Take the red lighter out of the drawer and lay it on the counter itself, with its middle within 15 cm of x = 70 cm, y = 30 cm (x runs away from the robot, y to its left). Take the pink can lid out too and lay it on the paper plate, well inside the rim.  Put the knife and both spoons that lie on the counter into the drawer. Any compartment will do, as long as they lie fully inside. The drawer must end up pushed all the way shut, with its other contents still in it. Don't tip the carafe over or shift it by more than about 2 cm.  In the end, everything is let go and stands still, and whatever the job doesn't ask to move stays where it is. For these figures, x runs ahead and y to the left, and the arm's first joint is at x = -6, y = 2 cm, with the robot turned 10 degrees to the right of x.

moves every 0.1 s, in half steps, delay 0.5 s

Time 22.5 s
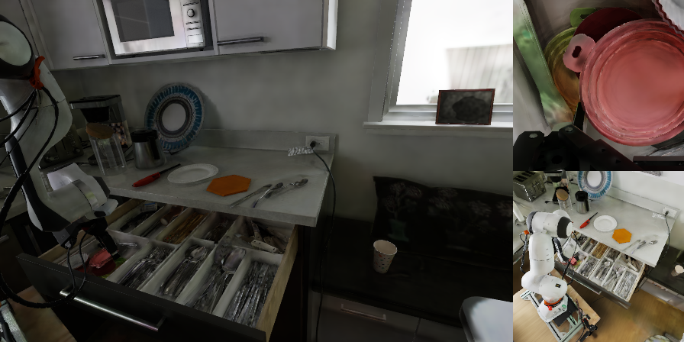C523 R371644424511599509427502568083e375484362

R556360585496478501490
R561380602498478502490
R572412621497478504490
R578440634495480505490
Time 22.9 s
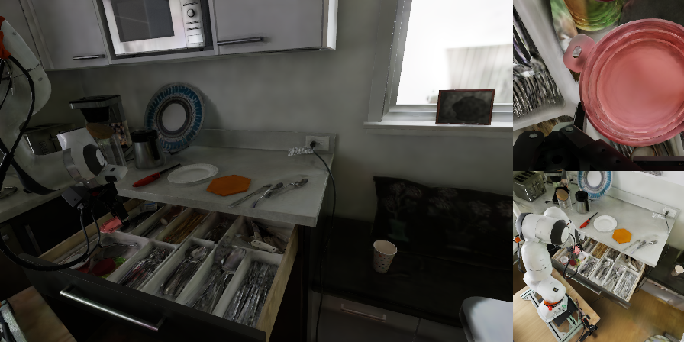C523 R380618435511599512425500566083e376475347

R586474645495480507490
R590498658494480509490
R593516663494480511490
R594522667494480511490
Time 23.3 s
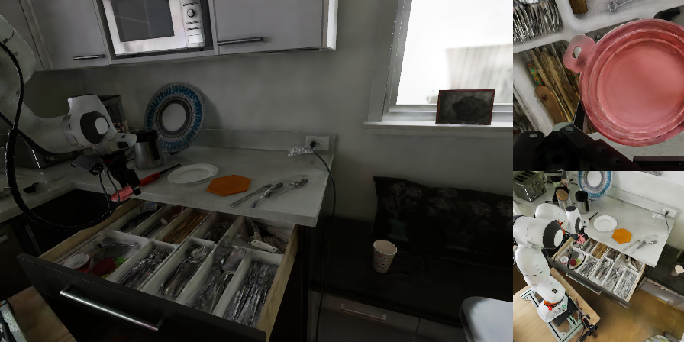C523 R389597450511598516419500559083e375473342

R592522667496480509490
R588518664496482509490
R581518651497482508490
R576518642497484508490
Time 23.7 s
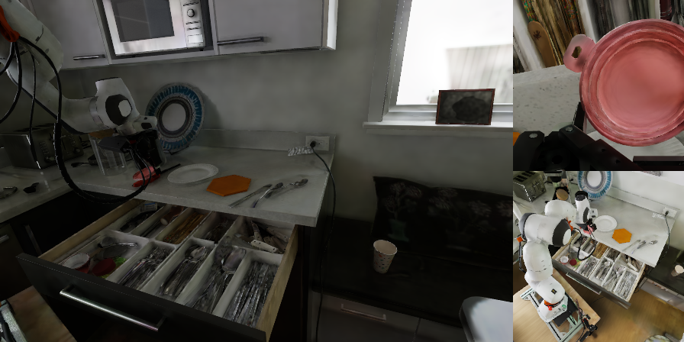C523 R403591471510598517415499553083e382479352

R565522625499484506490
R555526613499484506490
R540532593499484506490
R529536574499486504490
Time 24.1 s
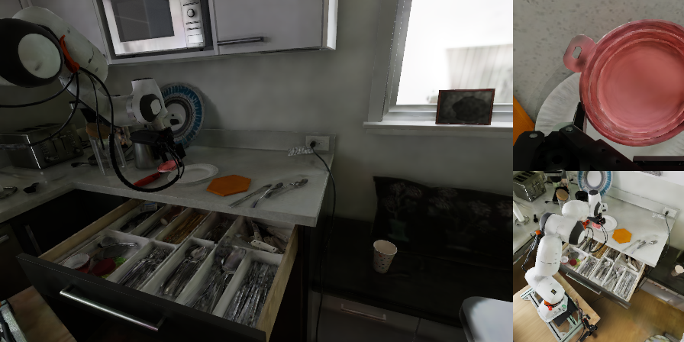C523 R416594493506598518412497548083e391494368

R519550552499488504490
R510562536500490502490
R504566521500490502490
R500562512498492502490
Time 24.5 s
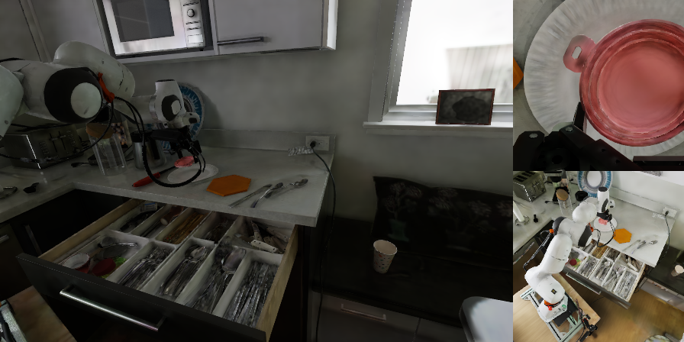C523 R426597508504598518410496544083e396511379

R500548510500492502490
R500534510502492500490
R500516510502492500490
R501504508502492500490
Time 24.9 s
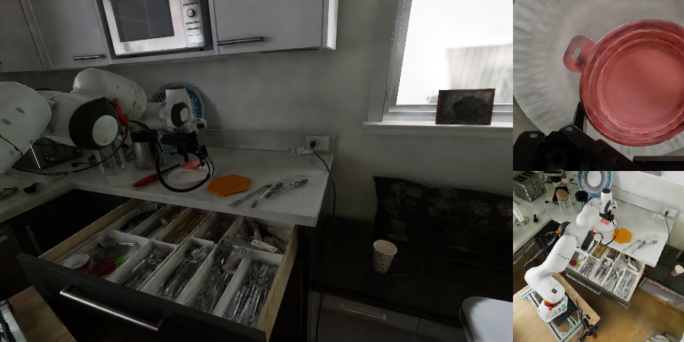C523 R428607513503598518410495542083e397525385

R501494508502492500490
R501492508502492500490
R499492506502492500490
R499494506502492500490
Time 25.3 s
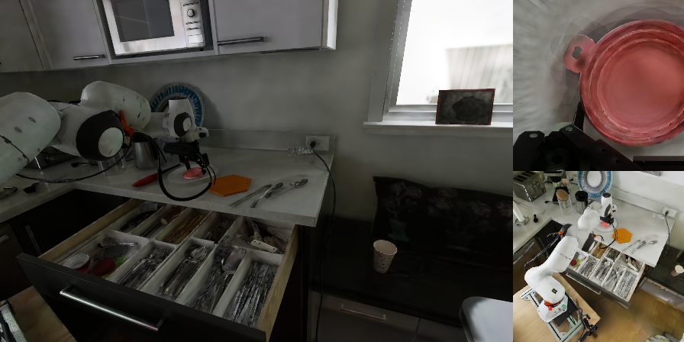C523 R428614513502599517410495542083e397530387

R497496504500494500514
R497496504500496502506
R496498501500498502506
hold
